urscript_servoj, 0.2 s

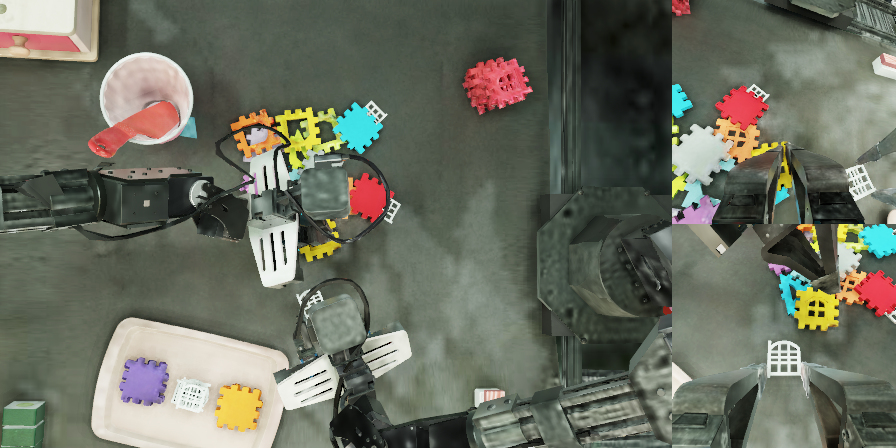R joints 28 19 22 -43 61 122, -60 -78 57, 55 24 -80, 38 -93 -1, 27. L joints 10 27 15 108 -16 -116, 37 -89 55, -14 -70 -70, -96 -8 28, 0. Camera 13 3 840, 4 -13 -99, 0 -99 13
servoj([0.4807, 0.3386, 0.3791, -0.7492, 1.0621, 2.1295]) # right
rq_move(120) # right
servoj([0.1731, 0.4643, 0.2538, 1.8847, -0.2854, -2.0299]) # left
rq_move(255) # left

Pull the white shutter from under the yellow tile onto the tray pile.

servoj([0.4922, 0.3705, 0.3291, -0.7895, 0.9897, 1.9975]) # right
rq_move(145) # right
